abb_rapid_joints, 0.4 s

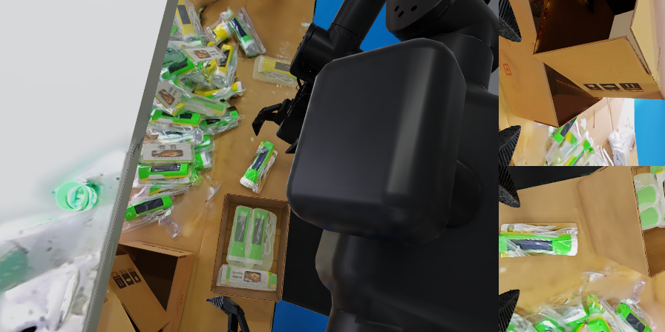R joints -35 -76 97 -134 -19 32 -4, 190 -176 154, 24 42 -88, 97 -17 19, 95. L joints 73 23 18 -139 25 9 -2, 224 301 260, 80 -13 -58, -14 -99 2, 95. Camera 156 101 1065, 7 -22 -97, -94 -33 0
T_ROB_R: MoveAbsJ [-35.5,-76.2,97.5,-134.2,-18.8,32.3,-4.1], vmax, fine, tool0;
T_ROB_R: g_MoveTo 94.6;
T_ROB_L: MoveAbsJ [73.2,22.6,18.0,-139.2,24.8,8.9,-1.6], vmax, fine, tool0;
T_ROB_L: g_MoveTo 94.6;

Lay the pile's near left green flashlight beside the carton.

Stop;
